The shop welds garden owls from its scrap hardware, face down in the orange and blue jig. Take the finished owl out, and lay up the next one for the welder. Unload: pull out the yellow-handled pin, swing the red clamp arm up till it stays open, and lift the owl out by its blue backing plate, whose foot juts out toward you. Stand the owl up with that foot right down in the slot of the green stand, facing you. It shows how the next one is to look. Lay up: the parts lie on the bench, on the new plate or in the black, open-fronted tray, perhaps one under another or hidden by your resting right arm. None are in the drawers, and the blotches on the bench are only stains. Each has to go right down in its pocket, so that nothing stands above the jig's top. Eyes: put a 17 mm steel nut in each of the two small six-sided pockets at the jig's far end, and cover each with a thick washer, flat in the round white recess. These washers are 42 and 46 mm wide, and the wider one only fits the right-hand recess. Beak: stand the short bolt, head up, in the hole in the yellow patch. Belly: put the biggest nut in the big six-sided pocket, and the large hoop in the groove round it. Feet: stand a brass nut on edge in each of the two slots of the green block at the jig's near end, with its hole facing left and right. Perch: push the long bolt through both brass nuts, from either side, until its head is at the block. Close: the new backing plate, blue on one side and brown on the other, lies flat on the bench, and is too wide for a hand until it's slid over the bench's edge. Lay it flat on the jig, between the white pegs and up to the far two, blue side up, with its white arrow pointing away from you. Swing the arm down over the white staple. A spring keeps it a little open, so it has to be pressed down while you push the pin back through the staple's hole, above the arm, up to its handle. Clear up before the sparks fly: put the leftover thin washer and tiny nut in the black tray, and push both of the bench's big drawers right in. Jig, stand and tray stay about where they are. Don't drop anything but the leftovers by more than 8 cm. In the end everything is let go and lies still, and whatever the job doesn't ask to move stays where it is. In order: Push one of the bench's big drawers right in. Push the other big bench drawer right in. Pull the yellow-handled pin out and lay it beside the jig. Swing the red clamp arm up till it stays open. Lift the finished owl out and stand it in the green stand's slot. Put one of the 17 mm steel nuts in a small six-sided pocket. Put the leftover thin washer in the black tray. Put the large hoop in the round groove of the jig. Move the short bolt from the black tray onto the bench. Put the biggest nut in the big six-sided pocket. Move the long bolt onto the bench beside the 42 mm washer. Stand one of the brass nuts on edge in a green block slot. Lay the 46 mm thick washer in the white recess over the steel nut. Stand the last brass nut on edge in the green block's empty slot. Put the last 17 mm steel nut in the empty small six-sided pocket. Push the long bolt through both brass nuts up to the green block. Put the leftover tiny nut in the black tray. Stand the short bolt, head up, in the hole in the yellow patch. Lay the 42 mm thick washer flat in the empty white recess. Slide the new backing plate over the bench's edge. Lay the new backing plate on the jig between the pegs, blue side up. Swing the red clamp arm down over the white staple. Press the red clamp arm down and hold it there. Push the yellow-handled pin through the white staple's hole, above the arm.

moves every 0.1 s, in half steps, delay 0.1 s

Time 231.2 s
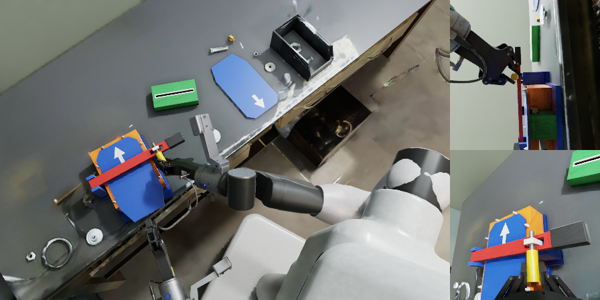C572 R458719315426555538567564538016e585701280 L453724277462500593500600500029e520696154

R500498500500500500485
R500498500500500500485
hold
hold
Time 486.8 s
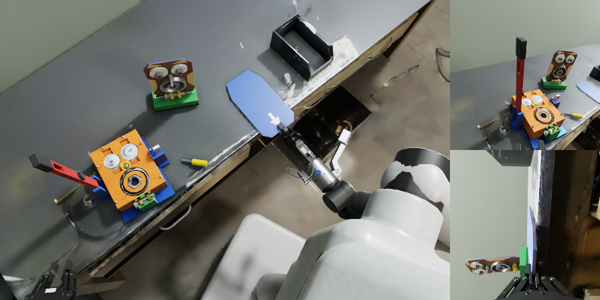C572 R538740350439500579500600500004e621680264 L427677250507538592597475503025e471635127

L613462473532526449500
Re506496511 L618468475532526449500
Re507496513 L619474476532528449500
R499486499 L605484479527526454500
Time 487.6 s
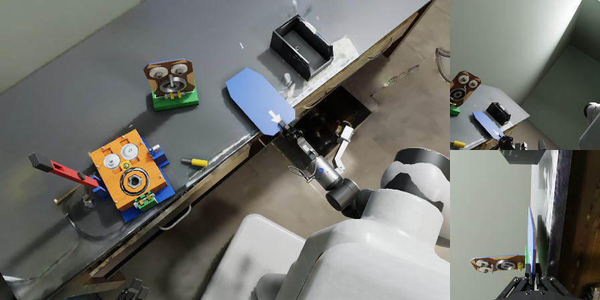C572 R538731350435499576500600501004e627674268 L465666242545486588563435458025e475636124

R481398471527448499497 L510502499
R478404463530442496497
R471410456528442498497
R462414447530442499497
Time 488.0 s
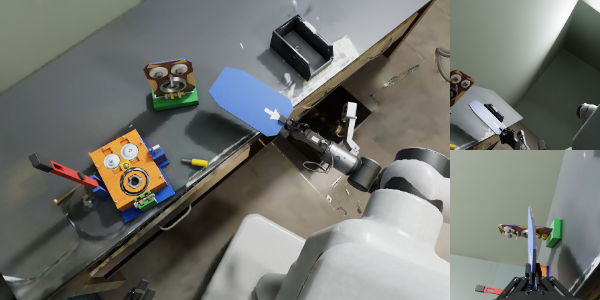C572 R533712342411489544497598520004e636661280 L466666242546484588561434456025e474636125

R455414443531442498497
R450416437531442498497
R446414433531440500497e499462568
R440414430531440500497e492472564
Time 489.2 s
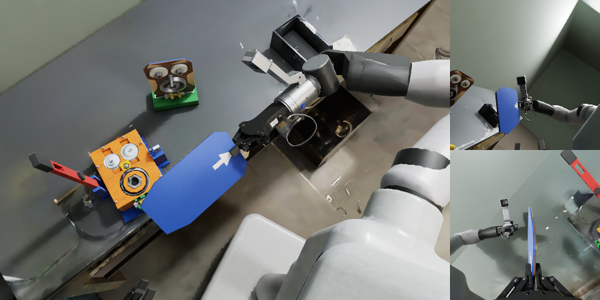C572 R498666300433507426452571550004e619641330 L466666242546484588561434456025e474636125

R462446450520456500497
R475462466514468500497
R483472474508476500497
R493484484503488500497 Le507506496
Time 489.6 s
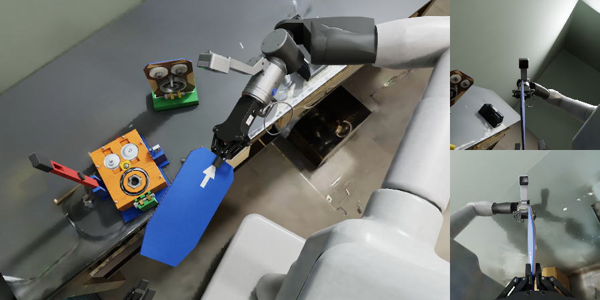C572 R493658294452517414441566546004e604631342 L466666242546484588561434456025e474637125

R499490490 Le507506496
R500494494
R500494494
R501494493
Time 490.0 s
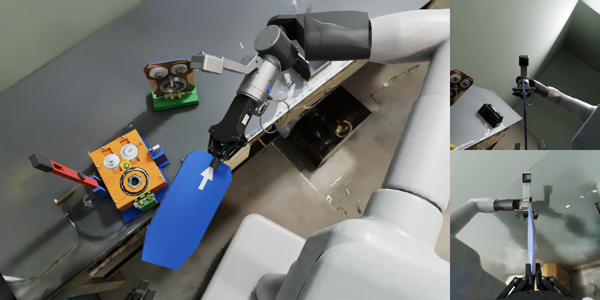C572 R492658293453518413440566545004e601629343 L466666242546484587561434456025e475637125

R501496496
R501496496
hold
hold
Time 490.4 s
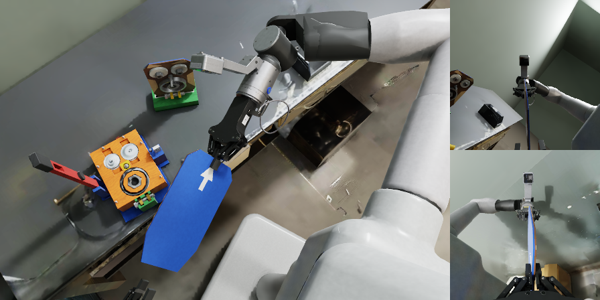C572 R492657293454517413440566545004e601629344 L466666242546484588561434456025e475637125

hold
hold
L511496520
L521492541
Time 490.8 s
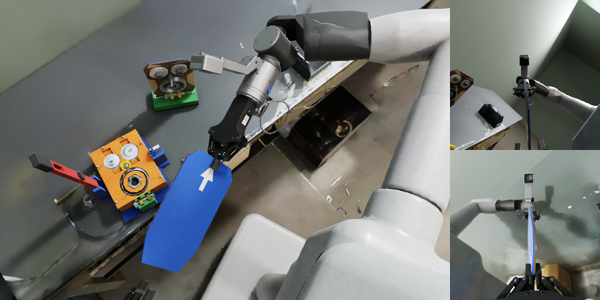C572 R493657293454517413440566545004e601629344 L466667243545485588561434457025e474638125

L529486547
L526484544501500501500
L522484537
L519486531
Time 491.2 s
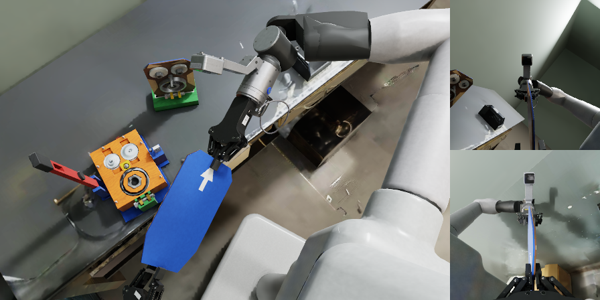C572 R493657293454517413440566545004e601629344 L471665252545485588562434458025e472640127

L510490519
L503492506
L499496501
hold
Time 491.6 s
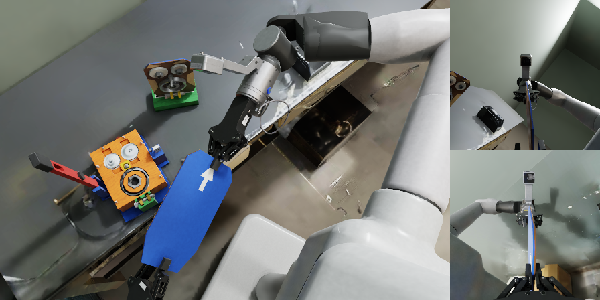C572 R493657293454517413440566545004e601629344 L472664254545485588562434457025e472641128

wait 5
L500498500500500500474
L500498500500500500474
L501500499500500500485
hold
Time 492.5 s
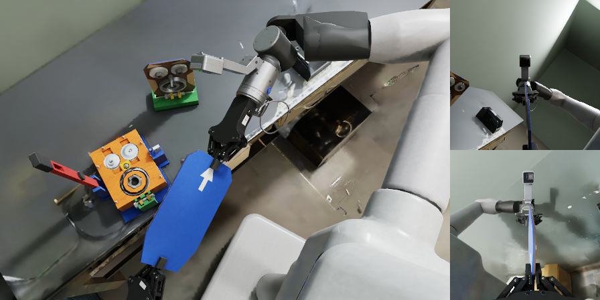C572 R492657293454517413440566545004e601629344 L473664254545485588561434457004e471641128

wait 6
R500500500500500500527
R500500500500500500527
R499502501500500500520
R499502501500500500505
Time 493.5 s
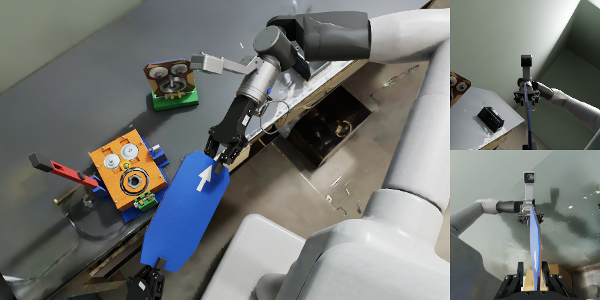C572 R493657292454516413439566544028e601629344 L472664254545485588562434457004e472641128

hold
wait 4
R511496523
R525492546
R529492570506506503500
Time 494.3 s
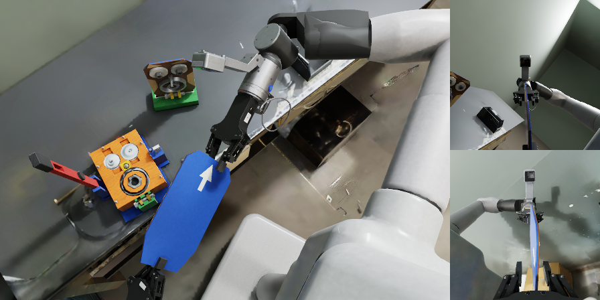C572 R495657296455517412440567543029e603631342 L472664254545485588562434457004e472641128

R532494578510510504500
R529518587523518509500 L493514513497492491497
R524544591532526513500 L486528525496484484497
R517572592542530517500 L478554544496472473497
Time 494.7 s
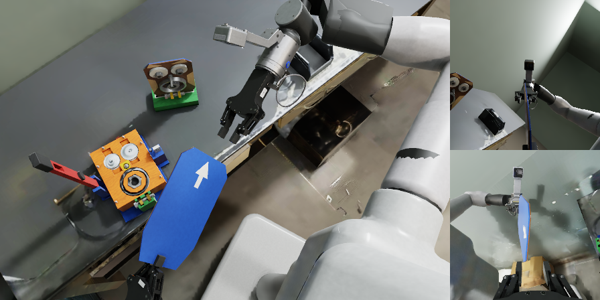C572 R501662313445528421442555560029e612638336 L471666257539484591561430461004e471644129

R512590592551530518500 L471570559496462465497
R506602584552530513500 L470588566493458459497
R500604578552528513500 L465590570495456458497
R501594561541524510500 L464590569495454458497
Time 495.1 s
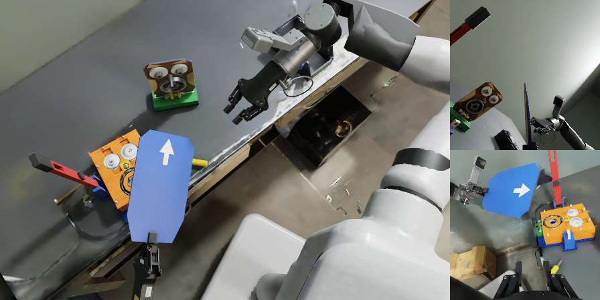C572 R502683333426547451454518587029e621645328 L462681270504480598549415481004e470656136

R499582548531522509500 L465588565496456456497e522602554
R500560531521516507500e514500483 L468586556496458456497e533600554
R500542517513510504500e507496493 L464584549495456455497
R501524507506504500500 L471586539495460458497
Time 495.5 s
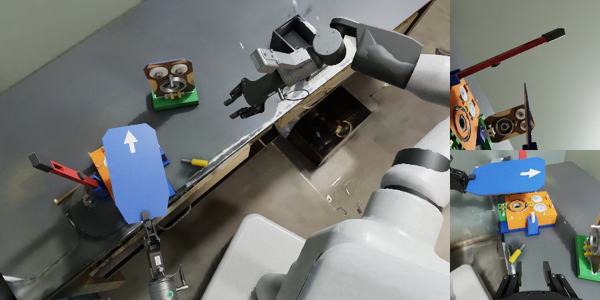C572 R502696341419550469465500594029e624647324 L453699282466489594522403497004e474674147

R501508499 L477586531498466460497
L486580520498476472497
L491566511497486483497e551546526
L491550506499494493497e544534513
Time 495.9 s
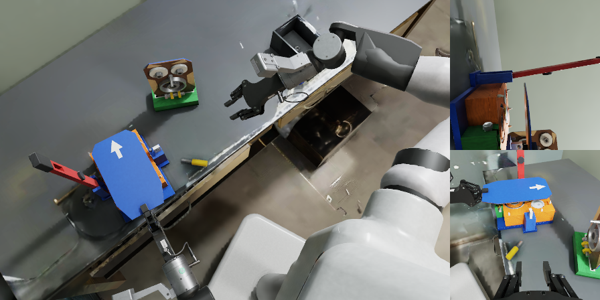C572 R502697341419550470465500594029e625647323 L450715287449500586502400501004e480685155

L492542500
L494522500
L497506500
hold
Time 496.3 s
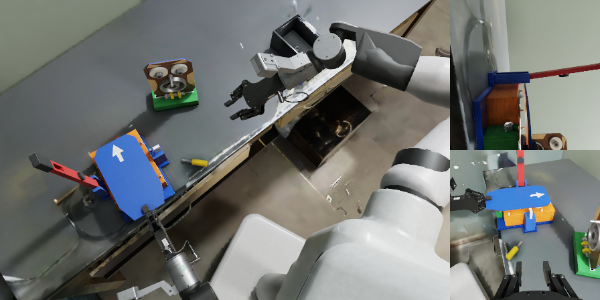C572 R502697341419550470465500594029e625647323 L450720287448501586500400501004e485689157

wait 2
L499502499
L503504497501498499497
L503508497
L503508497
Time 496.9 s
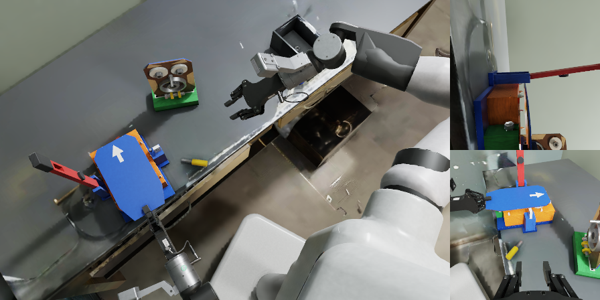C572 R502697341419550470465500594029e625647323 L450721287448500585500400500004e486689157

L500508497
L500508500e516508502
L500510500e517510503
L499510499
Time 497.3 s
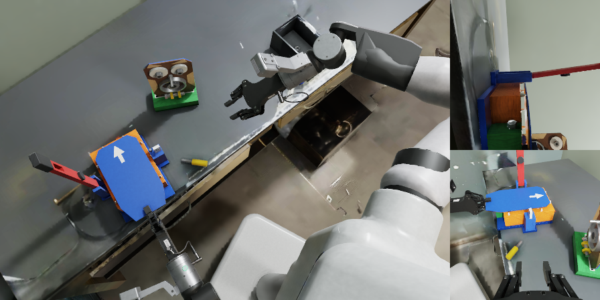C572 R502697341419550470465500594029e625647323 L451722286448500585500400500004e487690157

L497508500
L496506504
L497504503
hold
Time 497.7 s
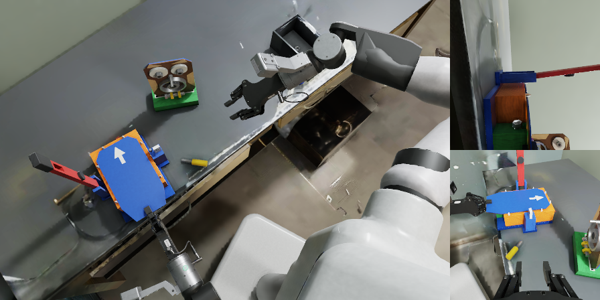C572 R502697341419550470465500594029e625647323 L450724287448501585500400501004e488691158

hold
hold
hold
L497498503
L497498503
L497500503
L500500500
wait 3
R479506487500502508521 L500500500500500500527
R459512473498502516521 L500500500500500500527
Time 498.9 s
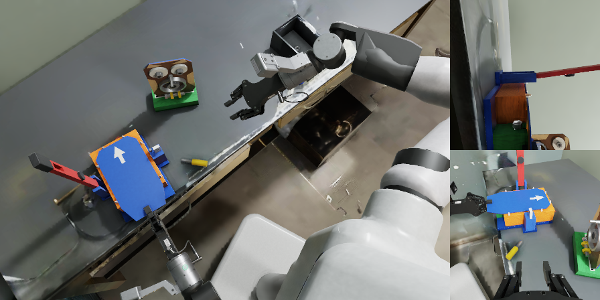C572 R500698341417548471466498594036e623647325 L450723287448501585500400501008e488691158

R430512445497500523513 L500500500500500500520
R406508432497500528500 L500500500500500500505
R403488424496496521500 L513502479
R407470431496492513500 L527502456
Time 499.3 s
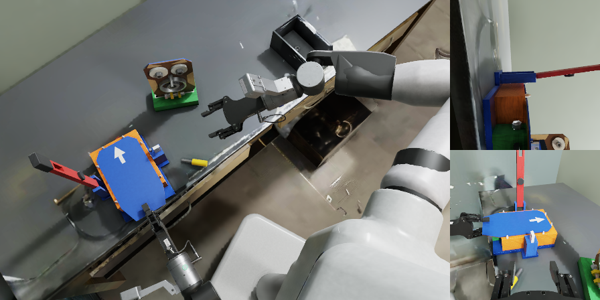C572 R484699329410533471468496595049e616647331 L451722286448500585500400500029e488690156

R410444442499490504500 L530508440489502506500
R416430454503490497500 L529508438479506512500
R410404462503490497500 L502498439466510525500e478450438
R407398462500490494500 L480492439454512533500e465436439
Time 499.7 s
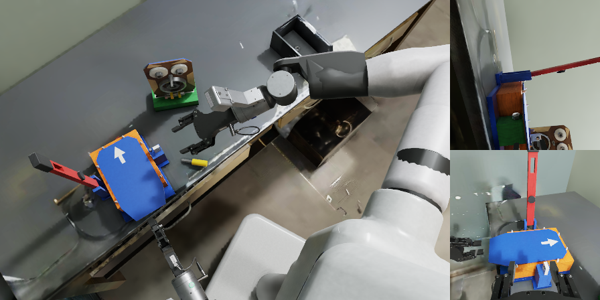C572 R468691318414537465462499593049e602651339 L455723275451507587511402514029e486682146

R400392463500490494500 L446480441451512539500
R396390462500488494500 L430470448450516540500
R386396463501488496500 L410460448449518545500
R380402463503488497500 L402454448449518545500
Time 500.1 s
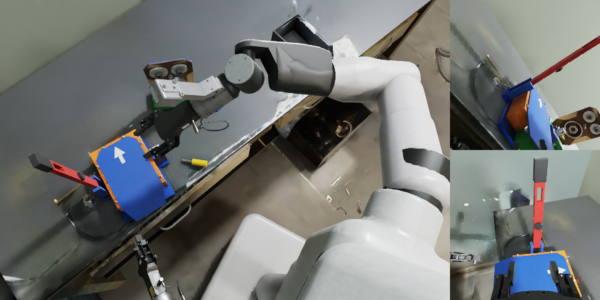C572 R449674311420544459456503590049e579663340 L442718264456526586541421545029e477667136

R377414460504490499500 L388452445449514545500
R377422460504490501500 L379446445450514546500e489432472
R393440462504492501500 L373448442451510548500e496450479
R406456469503494500500 L372454440451506548500
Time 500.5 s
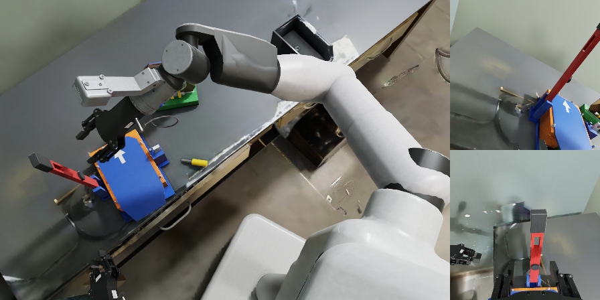C572 R425661304423547456450501587049e551663339 L420710253454543578568460562029e472653131

R432470477 L389468449456504540500
R453478487501498501500 L401472459464502535500
R477488494 L430484471474502525500
R493494499 L451490478483500517500
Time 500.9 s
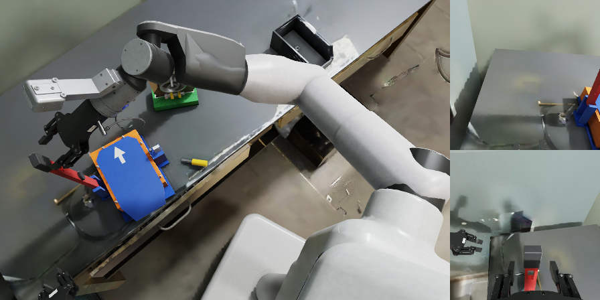C572 R415657300424547455449499586049e539659336 L401705244445550567576496565029e471648131

L477498491493500507500
L493500496
L500504497
hold
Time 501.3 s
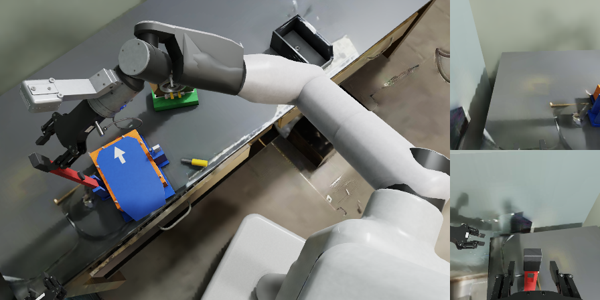C572 R415657300424547455449500586049e538658335 L398704243443550565576500565029e470648131

hold
L500504497
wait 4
R490508493
R479516487
R475518483
R475518483
R479514484
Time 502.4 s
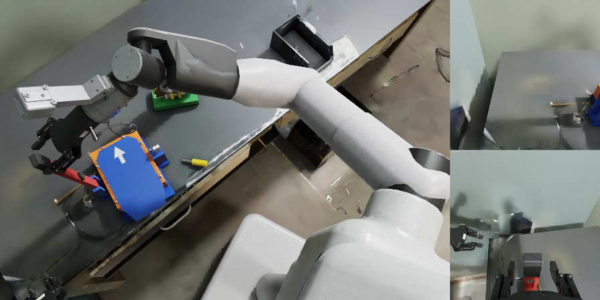C572 R411660298424547455449500586049e536659334 L398704243443550565576500565029e470648131

R482510487
R490504493
R497500497
hold
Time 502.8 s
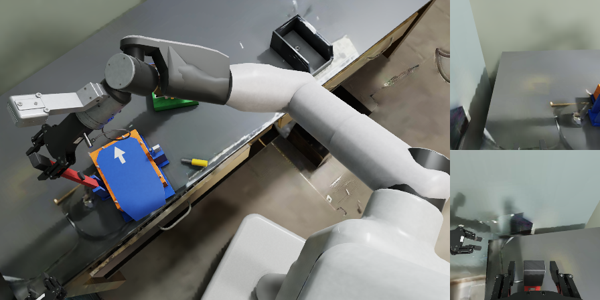C572 R409662296424547455449500586049e534659332 L398704243443550565576500565029e470648131

hold
R499500499500500500473
R499500499500500500473
R499500499500500500482
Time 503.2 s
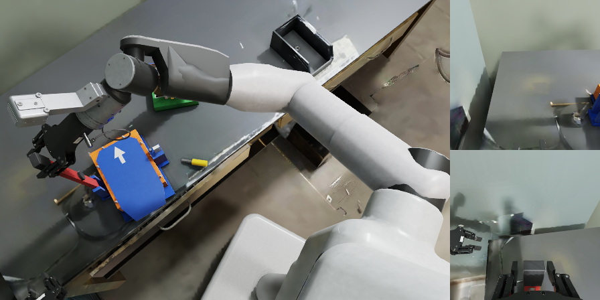C572 R409662296424547455449500586028e534659332 L398704243443550565576500565029e470648131

R499500499500500500495
R499500499500500500495
R500500500500500500495
R500500500500500500505
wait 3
R520500512503500497500
R539498523503500494500
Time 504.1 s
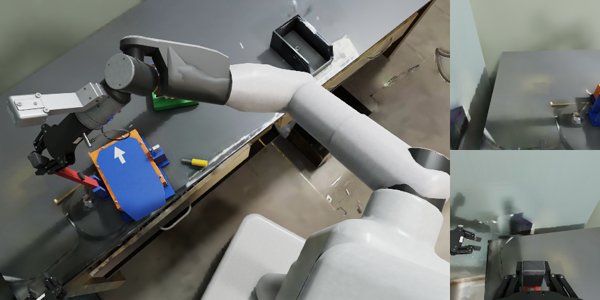C572 R410662297425548455449499586028e535659334 L398704243443550565576500565029e470648131

R567504540506498489500
R586508551510498485500
R595520558513500482500
R595528558512500480500
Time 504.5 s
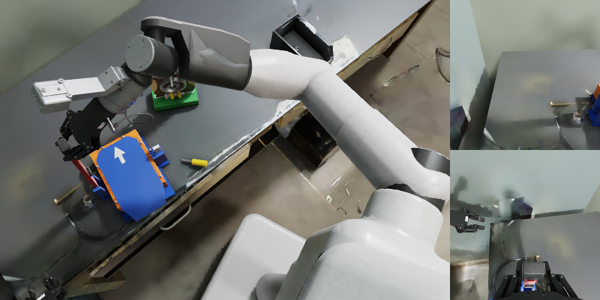C572 R425664306430558458448500586028e545656340 L398704243443550565576500565029e470648131

R591542556512500480500
R590550555513500482500
R587564552513500479500
R583574550513500479500
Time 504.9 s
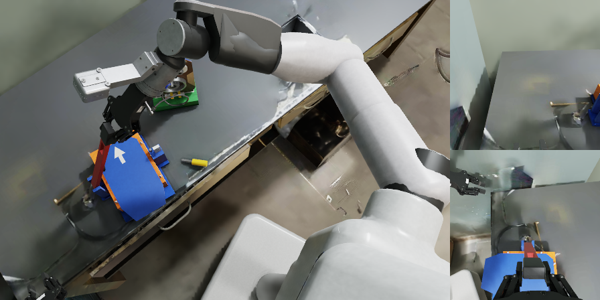C572 R443672317439570463448499585028e558652345 L398704243443550565576500565029e470648131

R576584546513502479500
R573592543512502478500e552484511
R565600538510500479500e544490505
R556604535512500480500
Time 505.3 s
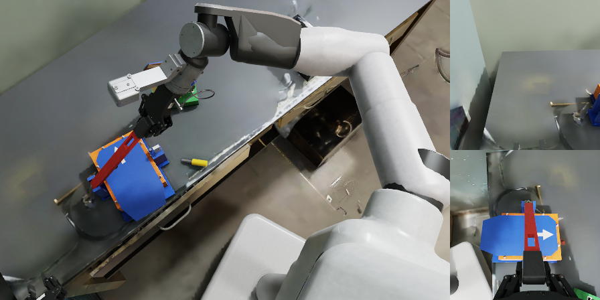C572 R457689326449580469448500585028e568650347 L398704243443550565576500565029e470648131

R546610527510500485500
R539612523507500487500
R530602516506502489500
R521590510504502490500
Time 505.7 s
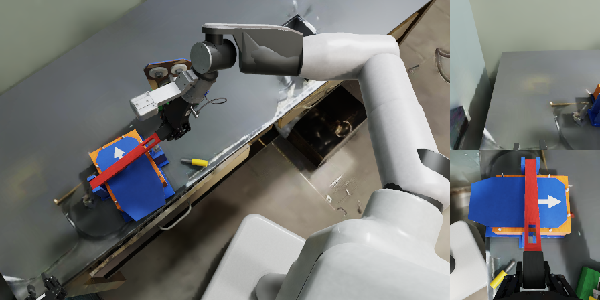C572 R464709330456586475448499586028e572652347 L398704243443550565576500565029e470648131

R514568506504500493500
R508552503503500494500
R506526500
R503510500
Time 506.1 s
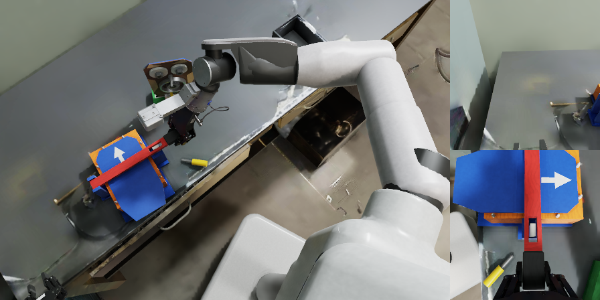C572 R466719331459588477448499586028e572654346 L398704243443550565576500565029e470648131

R503504500
R503504500
R503504500
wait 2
R501502499500500500522 L511502520497502500471
R501502499500500500522 L521504541494506500471
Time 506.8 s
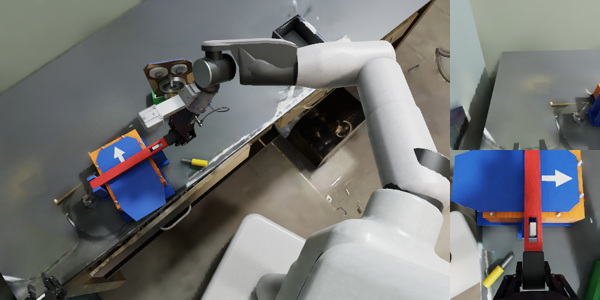C572 R466720331460588477448499586033e572655346 L399705244443551565575501566018e469649133

R500500500500500500516 L540502578493514499482
L550504597490518498500
R507476507 L557502612487522498500
R517456512 L558502617486524500500e468554582
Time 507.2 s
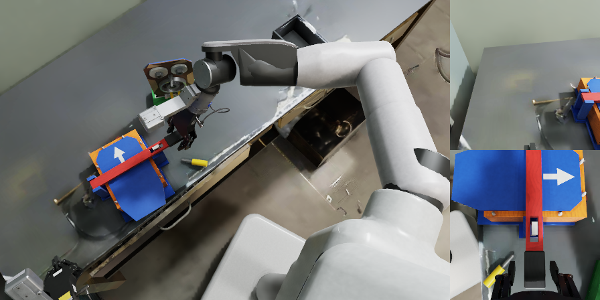C572 R467719331460589476448500586049e575654346 L408708260452558566583505556000e464656142

R522442514498510513500 L558500619483528500500e469550592
R525440514497518523500 L559502618482530496500
R532466505495526527500 L555500619482536496500
R534488495494532528500 L554502618480540494500
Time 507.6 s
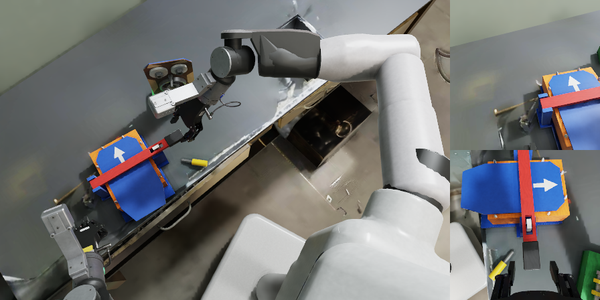C572 R470707333444580480460495591049e586648346 L421710283469569566593509535000e457662161

R548518478490534524500 L548504612482542493500
R557536472490536521500 L545504612485542493500e470472621
R567566460490538515500 L534506595487534493500e482472607
R576588449491540511500 L532506581492528491500
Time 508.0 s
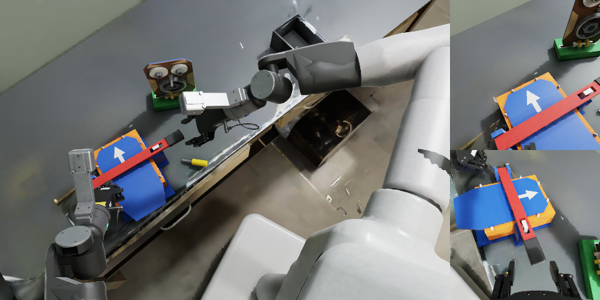C572 R477711330425566494488495599049e601640343 L432713304494578562600504505000e451658182

R570588440491536508500 L518504555496520496500
R557576441491534508500 L509502541497514497500
R537552455494524508500 L503500520499506499500
R527540462494516506500 L500496508
